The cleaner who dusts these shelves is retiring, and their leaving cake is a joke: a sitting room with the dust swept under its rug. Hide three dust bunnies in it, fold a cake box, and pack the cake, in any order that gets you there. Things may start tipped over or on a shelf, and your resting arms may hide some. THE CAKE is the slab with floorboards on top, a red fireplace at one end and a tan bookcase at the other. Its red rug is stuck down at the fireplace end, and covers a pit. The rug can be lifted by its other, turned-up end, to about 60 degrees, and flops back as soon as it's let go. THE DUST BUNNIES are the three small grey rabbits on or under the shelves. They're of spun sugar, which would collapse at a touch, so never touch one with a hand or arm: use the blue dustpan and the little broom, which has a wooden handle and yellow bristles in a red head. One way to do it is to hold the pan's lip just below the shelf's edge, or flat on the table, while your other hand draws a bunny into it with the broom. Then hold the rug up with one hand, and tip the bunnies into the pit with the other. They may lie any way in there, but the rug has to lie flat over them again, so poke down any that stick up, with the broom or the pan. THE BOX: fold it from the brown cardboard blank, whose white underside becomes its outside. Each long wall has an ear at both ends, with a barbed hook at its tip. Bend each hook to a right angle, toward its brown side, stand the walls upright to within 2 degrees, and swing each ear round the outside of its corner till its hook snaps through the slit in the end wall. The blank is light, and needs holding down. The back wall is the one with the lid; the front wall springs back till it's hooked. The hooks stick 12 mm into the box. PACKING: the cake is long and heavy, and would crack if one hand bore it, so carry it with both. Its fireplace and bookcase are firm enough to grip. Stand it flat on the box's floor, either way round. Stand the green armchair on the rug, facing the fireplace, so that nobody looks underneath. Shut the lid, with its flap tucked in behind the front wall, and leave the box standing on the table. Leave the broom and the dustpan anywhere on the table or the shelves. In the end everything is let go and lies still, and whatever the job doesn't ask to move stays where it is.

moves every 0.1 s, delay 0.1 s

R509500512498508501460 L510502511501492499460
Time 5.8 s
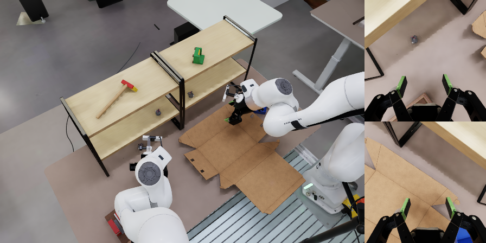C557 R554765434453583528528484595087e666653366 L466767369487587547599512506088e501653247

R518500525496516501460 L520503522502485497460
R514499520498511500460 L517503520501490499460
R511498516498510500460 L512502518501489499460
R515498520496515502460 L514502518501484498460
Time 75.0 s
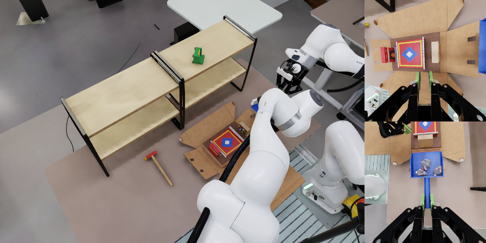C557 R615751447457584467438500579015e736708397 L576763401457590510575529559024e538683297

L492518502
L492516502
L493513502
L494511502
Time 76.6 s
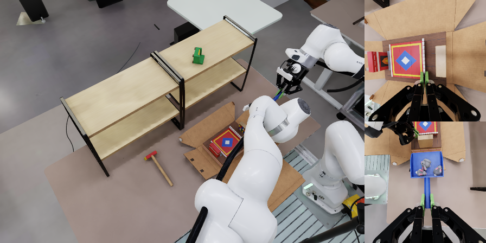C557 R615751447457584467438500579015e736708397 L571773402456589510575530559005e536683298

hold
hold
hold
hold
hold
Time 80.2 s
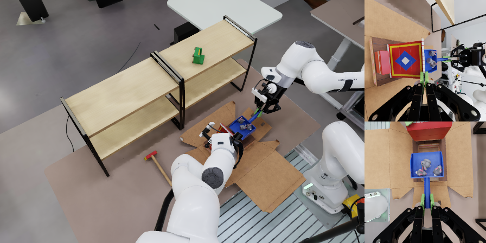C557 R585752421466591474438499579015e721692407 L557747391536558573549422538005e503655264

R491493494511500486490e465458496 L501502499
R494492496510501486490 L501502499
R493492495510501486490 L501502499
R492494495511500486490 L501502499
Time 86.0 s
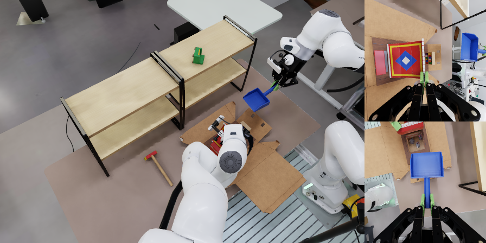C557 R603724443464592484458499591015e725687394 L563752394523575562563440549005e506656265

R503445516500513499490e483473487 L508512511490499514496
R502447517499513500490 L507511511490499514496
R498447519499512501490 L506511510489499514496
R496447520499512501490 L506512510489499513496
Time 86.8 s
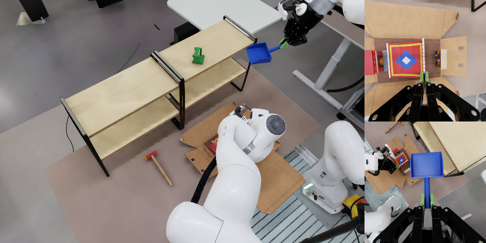C557 R599680460457590498493499600015e705668392 L570764400487593535578488561005e522664280

R466485538499508500490 L502510507490500513496
R460498538499506500490 L502509507490499513496
R464511536499505501490 L501508507491499512496
R469511532500504501490 L500508506492499511496
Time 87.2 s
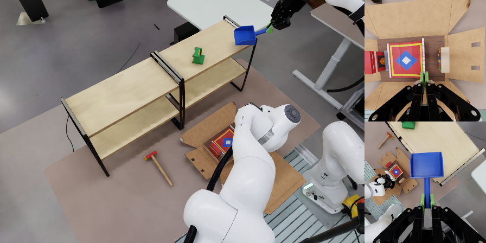C557 R583678475457590502504500600015e688661396 L571769401469593521578512561005e531672288

R473509526 L499505505494499507496
R475509525500502500490 L499503505496499505496
R479511521499502500490e470497505 L498502505
R481513519499502500490e475498505 L498501504
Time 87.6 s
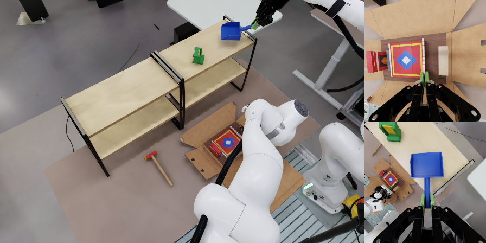C557 R572682484457590503507500600015e676660399 L572771401462591514577523560005e536678293

R488516514 L498500504
R492517508 L498500504
R499517505 L498500504
R500516503 L498500504
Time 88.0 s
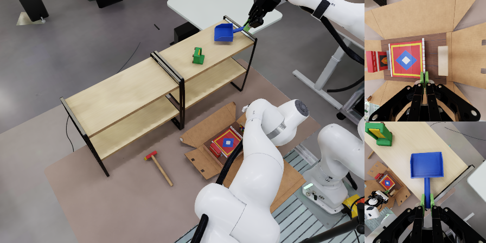C557 R568688488457590503508500600015e671660400 L572771401462591514577523560005e536678293

R500513501 L498500504
R500511501 L498500504
R501506501 L498500503
R502502501 L498499503
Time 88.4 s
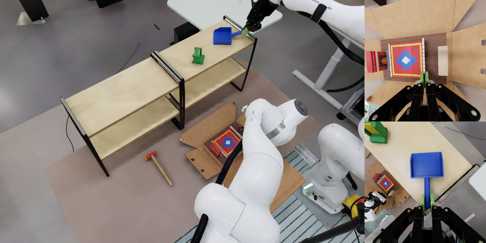C557 R568692488457590503508500600015e672660400 L572771401462591514577523560005e536678293

R502501501 L498500503
L498500503
L498499503
L498499503
L498499503
L498499503
L498500503
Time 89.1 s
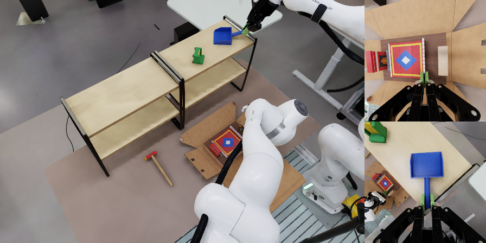C557 R568692489457590503508500600015e672660400 L572771402462591514577522560005e536678293

L499499502
L499499502
L499499502
R500501500500501500540 L499499502501500500515
R500501500500501500540 L499499502501500500515
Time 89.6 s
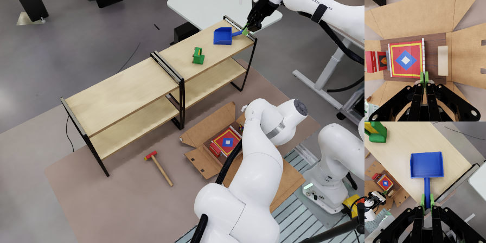C557 R568692489457590503508500600016e673660401 L572771402462591514577522560006e536678293

R500500500501500500540 L499499501500500500513
R500498500501500500540
R500499500500500500540 L502499499
R500500500500500500533 L502499499
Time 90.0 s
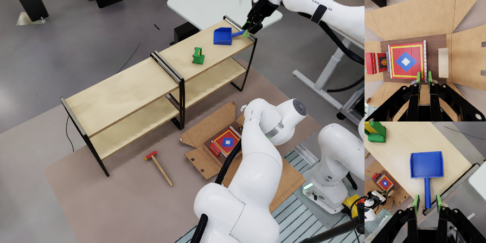C557 R569693489457590504508500600055e673660400 L571771403462591515577522560019e536678294

R499499501500500501523 L502499499
R499498500500500501513 L502498498
L502498498
L501498498
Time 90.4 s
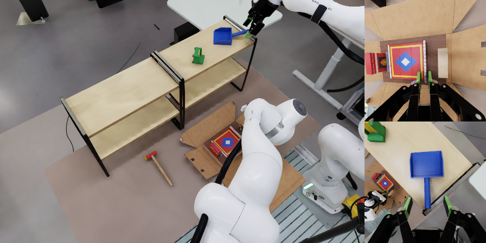C557 R568693489457590504509500600078e673660401 L571772403462591515577522560019e536678294

L501498498
L501498498
L501498498
L501498498
L501498499
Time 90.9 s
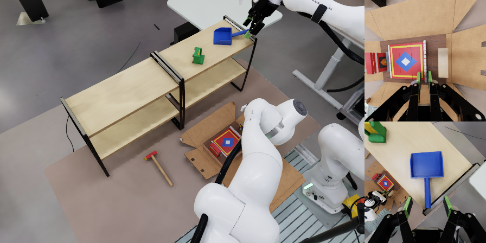C557 R568692489457590503508500600078e673660400 L571771402462591514576522560019e536678294

hold
hold
hold
R507485499 L507485497
R514470498 L513470495
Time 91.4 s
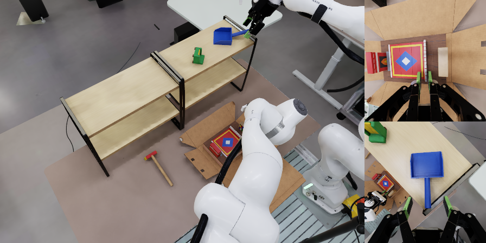C557 R569691489456590504509500600078e674660399 L572770402462592514577522560019e535677292

R498469483501501507500 L498463485500500497500
R476480470502503514500 L478468479500499494500
R459499463503504518500 L455482475500499490500
R457505462503504519500 L449489475500500489500
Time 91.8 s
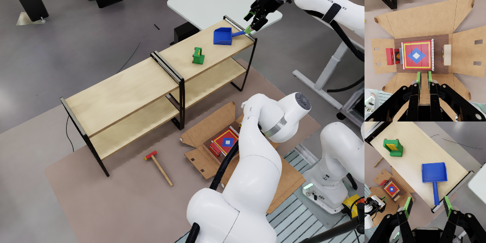C557 R561681478442581507512499599078e681660396 L565755395469594514577516561019e527668284

R458505464503504519500 L450496475500500489500
R459505465503504517500 L454495476500499489500
R466504471502503514500 L463496479501500491500
R472502476502502513500 L468499483501500492500
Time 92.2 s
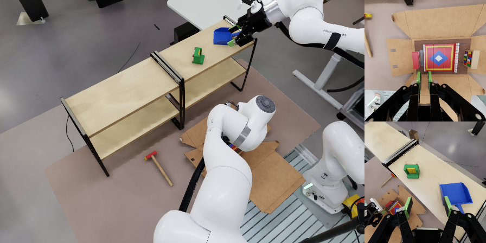C557 R543683464424564513517499599078e690661393 L545752385484598513578505562019e511658270

R479500482502502510500 L476502487502500492500
R481501483501502509500e499498495 L479503489502500492500
R484501486501502507500 L483503489502501493500
R487501490501501506500 L486504491501501495500
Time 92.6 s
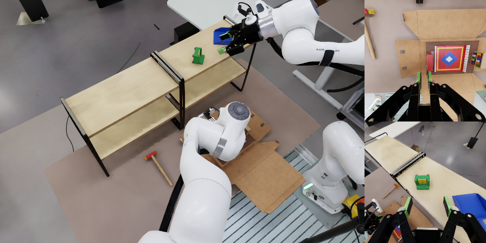C557 R535683457417553517520499598078e690661392 L536753380494599515578495562019e503655262

R489500491501501504500 L489503494501500495500
R490499492500501504500 L491504495502500496500
R492499494500501503500 L486506491503501493500
R494500496 L479509487504501490500
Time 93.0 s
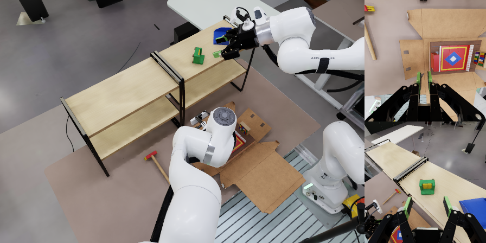C557 R531684454414548519521500598078e689660392 L531755378501598517578488562019e497654256

R497499498 L470513482505501485500
R498499499 L469515480507502483500
L473515482506502485500
L478512485505501488500
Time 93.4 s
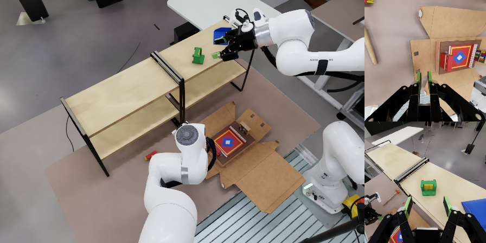C557 R531684453414548519521500598078e689660392 L517760370522594525574467559019e488654247

L485508490504501490500
L486508491504501491500
L488507492503501493500
L491505493502501494500
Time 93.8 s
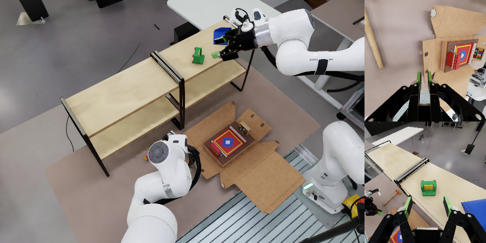C557 R530683453414548519521500598078e689660392 L511763366534589529570455556019e481656242

L493504495502501495500
L493505495502501495500
L497503497
hold
